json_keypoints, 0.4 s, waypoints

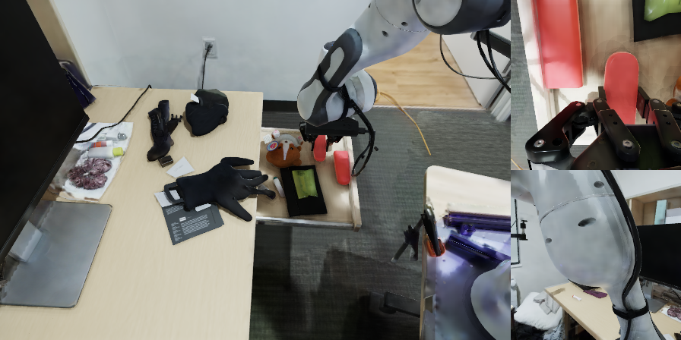R 402 -430 -64, -2 0 -100, 97 23 -2, 39. Camera 371 316 723, 19 -59 -78, -95 -31 0
{"arm": {"points": [404.5, -429.8, 56.4, 373.7, -436.4, -63.1, 431.0, -423.0, -64.1]}}

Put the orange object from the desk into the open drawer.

{"arm": {"points": [406.9, -431.5, 48.6, 397.0, -434.2, -71.3, 416.5, -429.7, -71.4]}}
